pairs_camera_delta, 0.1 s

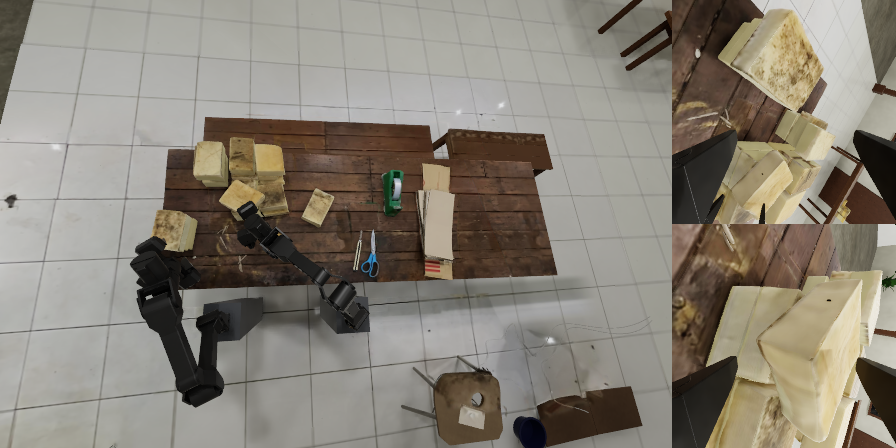R -327 -35 1001, -60 -48 64, -24 -65 -72, 86. L -504 82 818, -38 -47 79, -38 -70 -60, 86. Camera 1135, 15 -24 -96

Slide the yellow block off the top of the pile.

R: position x=-11 y=-21 z=+16 rotation rx=+0.4 ry=+0.1 rz=-0.5 | L: position x=+0 y=+0 z=+0 rotation rx=+0.0 ry=+0.0 rz=-0.1
